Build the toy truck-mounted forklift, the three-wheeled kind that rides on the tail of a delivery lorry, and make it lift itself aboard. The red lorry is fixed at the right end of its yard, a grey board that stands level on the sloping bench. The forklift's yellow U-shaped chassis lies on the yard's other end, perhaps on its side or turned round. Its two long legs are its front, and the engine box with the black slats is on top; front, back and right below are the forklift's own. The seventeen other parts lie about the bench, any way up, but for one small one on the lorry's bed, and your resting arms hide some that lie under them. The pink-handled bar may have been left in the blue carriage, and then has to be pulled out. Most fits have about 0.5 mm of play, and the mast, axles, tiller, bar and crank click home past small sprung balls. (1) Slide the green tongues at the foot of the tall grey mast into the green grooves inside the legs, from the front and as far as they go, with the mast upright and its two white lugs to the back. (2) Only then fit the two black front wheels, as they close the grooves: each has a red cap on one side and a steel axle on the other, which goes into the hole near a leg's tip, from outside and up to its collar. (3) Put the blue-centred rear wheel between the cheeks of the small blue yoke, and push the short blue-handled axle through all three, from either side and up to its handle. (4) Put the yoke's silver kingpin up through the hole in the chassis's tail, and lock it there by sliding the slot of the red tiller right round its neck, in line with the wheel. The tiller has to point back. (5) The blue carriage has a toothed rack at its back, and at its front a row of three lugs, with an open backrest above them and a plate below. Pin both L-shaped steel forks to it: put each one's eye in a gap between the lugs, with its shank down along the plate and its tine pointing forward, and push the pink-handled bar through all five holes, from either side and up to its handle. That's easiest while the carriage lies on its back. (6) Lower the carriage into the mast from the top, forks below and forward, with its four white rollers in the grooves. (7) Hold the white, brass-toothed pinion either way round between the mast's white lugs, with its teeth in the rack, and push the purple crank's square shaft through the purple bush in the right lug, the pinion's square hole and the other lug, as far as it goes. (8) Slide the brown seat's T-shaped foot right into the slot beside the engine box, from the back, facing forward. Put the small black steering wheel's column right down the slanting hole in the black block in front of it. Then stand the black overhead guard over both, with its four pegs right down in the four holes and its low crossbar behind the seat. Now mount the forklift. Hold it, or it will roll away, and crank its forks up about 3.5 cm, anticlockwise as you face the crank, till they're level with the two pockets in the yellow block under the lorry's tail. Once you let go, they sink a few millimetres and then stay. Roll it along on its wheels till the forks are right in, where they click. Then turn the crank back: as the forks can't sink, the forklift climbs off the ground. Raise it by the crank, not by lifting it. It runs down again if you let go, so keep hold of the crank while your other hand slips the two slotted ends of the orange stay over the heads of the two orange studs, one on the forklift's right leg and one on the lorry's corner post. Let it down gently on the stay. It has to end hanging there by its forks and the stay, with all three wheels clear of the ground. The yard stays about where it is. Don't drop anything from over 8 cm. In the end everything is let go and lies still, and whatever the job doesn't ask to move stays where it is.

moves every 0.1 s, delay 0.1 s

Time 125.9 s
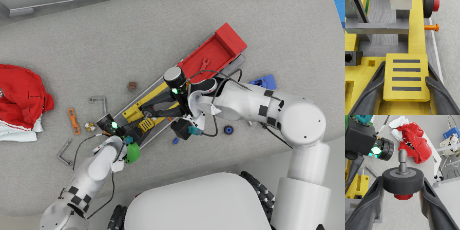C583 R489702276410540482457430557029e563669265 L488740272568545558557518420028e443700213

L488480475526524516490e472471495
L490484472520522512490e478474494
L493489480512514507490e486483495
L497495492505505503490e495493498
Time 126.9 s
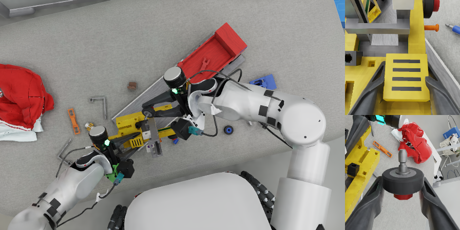C583 R489702276411541482456430556029e563669265 L483732261577541549521557420028e433689211

R502503503515492495490e497495501
R504505505520489492490e496494501
R506506508523489490490e496493501
R506506511523490490490e496493501
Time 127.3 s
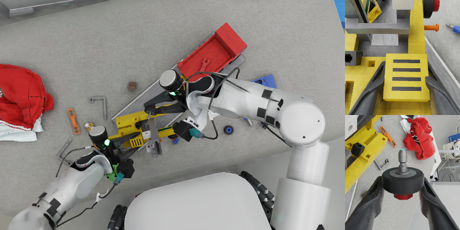C583 R490704277417553482444424533029e562667265 L483732261577541549520557420028e433689211

R506505512521491491490e495494501
R505503510517493492490e496495501
R503502507510496495490e497497500
R501500503504498498490e498499500
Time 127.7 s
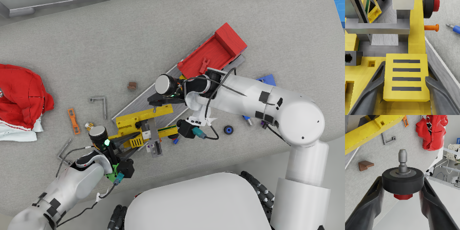C583 R493705281426567489432426505029e561665266 L483732261577541549520557420028e433689211

R500500501
hold
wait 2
R500503502502500499490e499501500
R502510504507498497490e498503500
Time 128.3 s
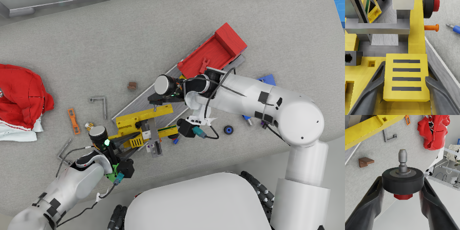C583 R493706282427568490431427502029e560665266 L483732261577541549520557420028e433689211

R504518506512495494490e496506500
R505524507516493491490e494508500
R506527508519491490490e493510500
R506527509520490490490e493510499
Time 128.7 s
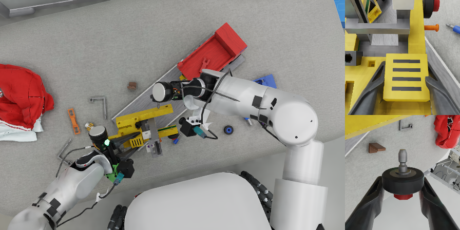C583 R495715286437578501424439478029e558668266 L483732261577541549520557420028e433689211

R505525508519490491490e493510499
R503521507517490492490e494509499
R502516505513492494490e495507499
R501509502507495496490e497505499
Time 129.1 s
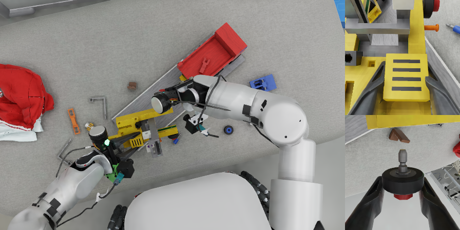C583 R496723289445582513423455455029e556671265 L483732261577541549520557420028e433689211

R501504501503498498490e499502500
hold
hold
hold
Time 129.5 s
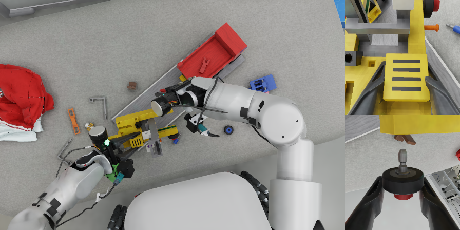C583 R497724289447583515423459451029e555672265 L483732261577541549520557420028e433689211

hold
R500500498
R501500497499500500490
R502500498
R502501499
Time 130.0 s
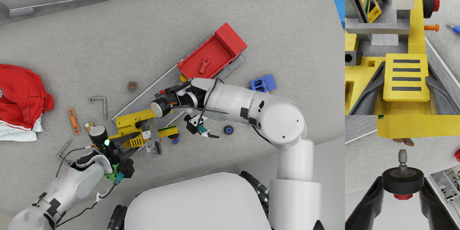C583 R497724288446583514423459451029e556672265 L483732261577541549520557420028e433689211

R502501498
R502502498
R501502498
R501503498
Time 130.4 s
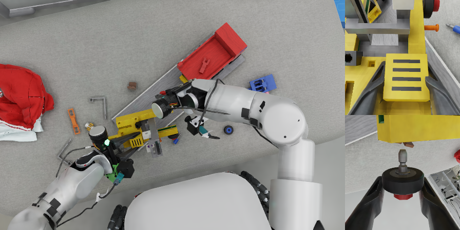C583 R497725288446583514423459451029e556672265 L483732261577541549520557420028e433689211

R502502498
R502502498
R502503498
R502503498
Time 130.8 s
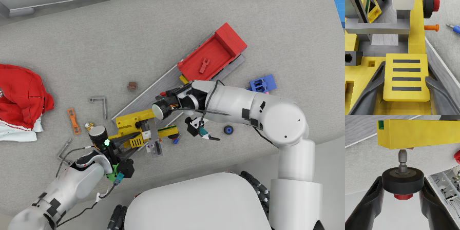C583 R497725287446583514423459451029e556672265 L483732261577541549520557420028e433689211

R502502498
R502502498
R502503498
R502503498
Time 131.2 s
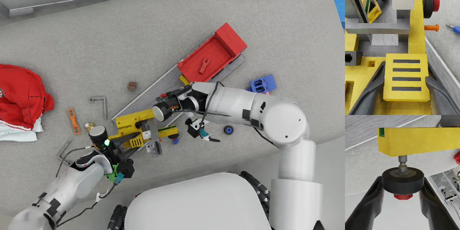C583 R497726286446583514423459451029e557672265 L483732261577541549520557420028e433689211

R501503497
R501503497
R502503496
R502502497
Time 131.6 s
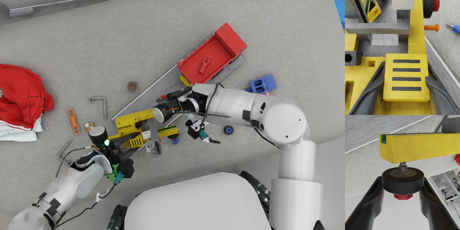C583 R498726285446583515423459451029e557673265 L483732261577541549520557420028e433689211

R501503497
R501503497
R501503496
R501502497
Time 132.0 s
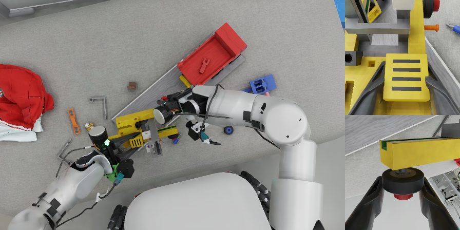C583 R498727285446583515423459451029e557673265 L483732261577541549520557420028e433689211

R501502497
R501503497
R502503496
R502502496
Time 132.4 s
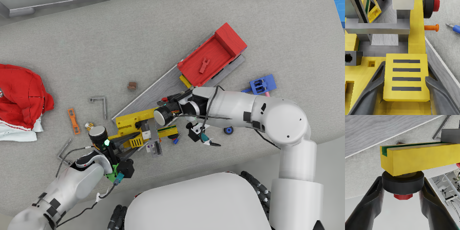C583 R498728284446583515423459451029e558673265 L483732261577541549520557420028e433689211

R501502498
R501502498
R501502498
R500501499
R500500500
hold
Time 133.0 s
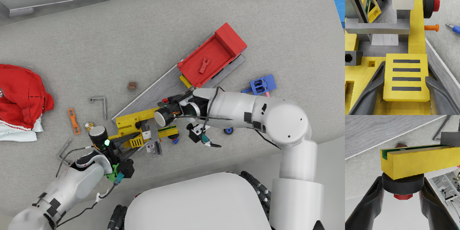C583 R498728284447583514423459451029e558673265 L483732261577541549520557420028e433689211

hold
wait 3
R500500501499500500514
R500500501499500500513
R500500501500500501510
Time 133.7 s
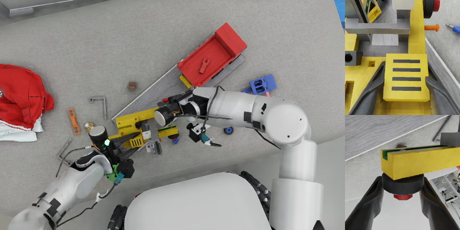C583 R498728284447584513423459451039e558673265 L483732261577541549521557421028e433689211

hold
hold
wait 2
R502496500
R504493499
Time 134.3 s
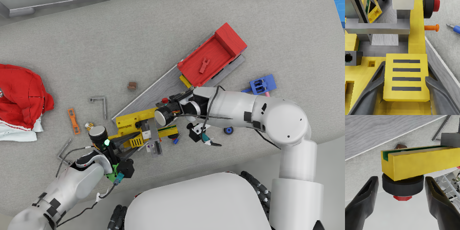C583 R498728284446583513423458451040e558673265 L483732261577541549521557420028e433689211

R507488498
R510484497
R506489499
R501496501
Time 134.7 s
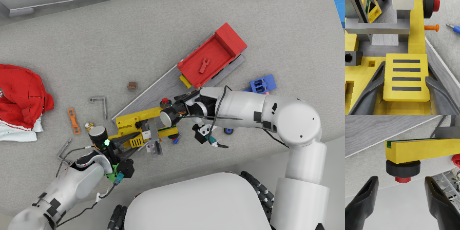C583 R501723283446583513423458451040e562670265 L483732261577541549520557420028e433689211

hold
hold
R506496502e505494500
R519489505e515485499
R522488505e517484498
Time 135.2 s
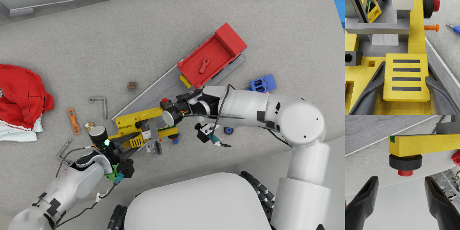C583 R504721283446583513423458451040e564669265 L483732261577541549520557420028e433689211

R512494503e509492498
R503499501
hold
hold
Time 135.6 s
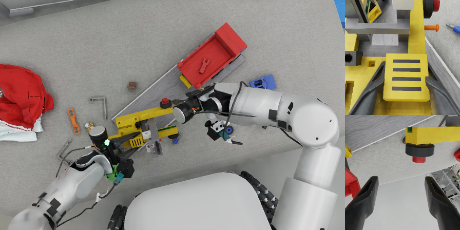C583 R508719285446583513423458451040e568665264 L483732261577541549520557420028e433689211

hold
L500503505497497499490e503504502
L503510516490490495490e510513505
L507518525482482489490e520523507
L511523526475477484490e527528507
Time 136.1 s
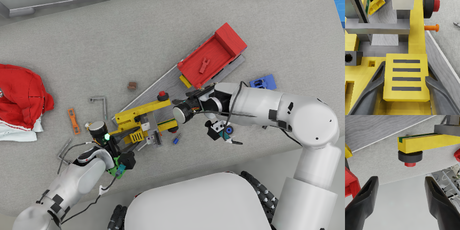C583 R508719285446583513423458451040e568665264 L484736268572543554537543417028e437694213

L514525519472477480490e530528504
L515522510475481480490e528523501
L511515503483489486490e519514500
L505506500494496494490e508506499
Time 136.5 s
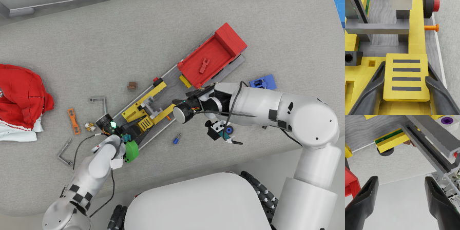C583 R508719285446583513423458451040e568665264 L488744273568545558563504423028e446702214

hold
hold
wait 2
L501501500
L500502500
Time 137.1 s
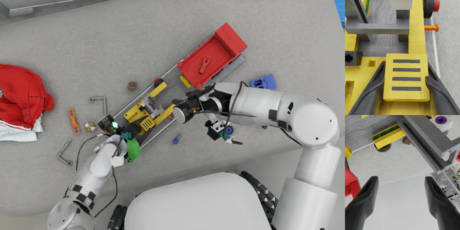C583 R508719285446583513423458451040e568665264 L489745273568545558565500424028e448703214

L500503500
L501502499
L501502499
L500503500
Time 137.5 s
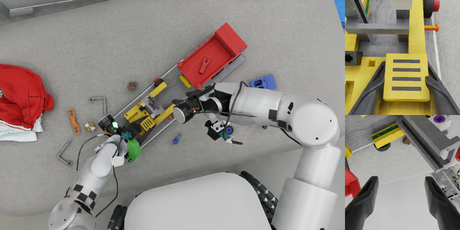C583 R508719285446583513423458451040e568665264 L489746273568544558565500424028e449704214

L500503500
L501502500
hold
L500501500
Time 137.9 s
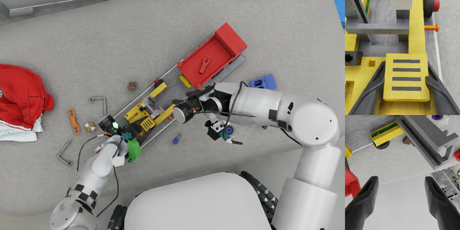C583 R508719285446583513423458451040e568665264 L489747273568545558565499424028e449704215

L500502500
hold
L500500500
hold
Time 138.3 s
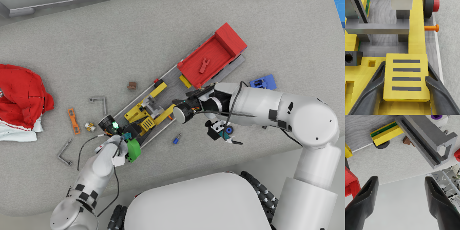C583 R508719285446583513423458451040e568665264 L489747273568544558565500424028e449704215

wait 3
L500500500500499500514
L500500500500499500511
L499500500500500500508
hold
hold
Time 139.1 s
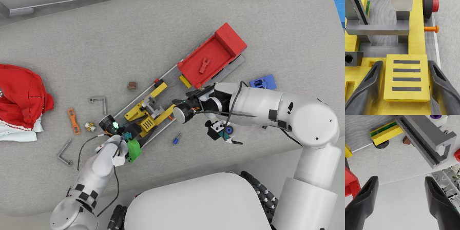C583 R508719285446583513423458451040e568665264 L489747273568544558565500424038e449704215

hold
L498497499
L497494497
L493490494
L491486492
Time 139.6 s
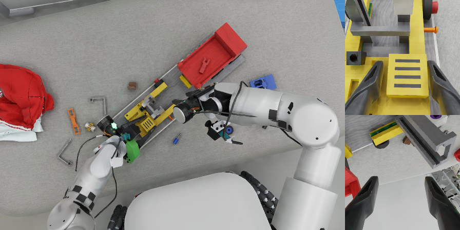C583 R508719285446583513423458451040e568665264 L488744272568544558565500424038e447703213

L494492495
L498499498
hold
hold
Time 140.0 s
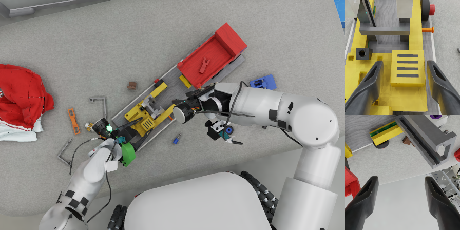C583 R508719285446583513423458451040e568665264 L486742271568544558565500424038e444702211

R501501499e501501500
R504506499e503505499
R508512498500501500500e507512497
R512518497501501499500e511517495
R517523495501501499500e514521492
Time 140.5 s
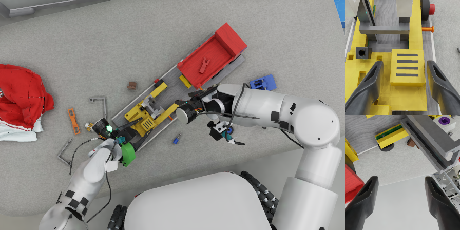C583 R510723285446583515423459451040e570668263 L486742271568544558565500424038e444702211

R523527494501502498500e517523489
R528530493501503497500e519523486
R533531492502504495500e521523483
R537532490503504493500e522521480
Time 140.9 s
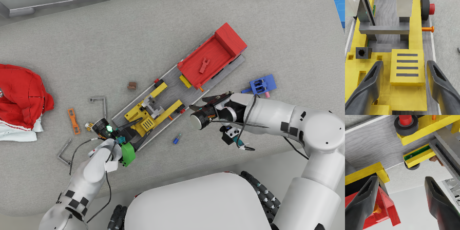C583 R523735282451585521420465452040e578678257 L486742271568544558565500424038e444702211

R541531488503503492500e522518478
R544529487504503491500e522514476
R545526486504502489500e520510476
R544522485504501488500e518506478
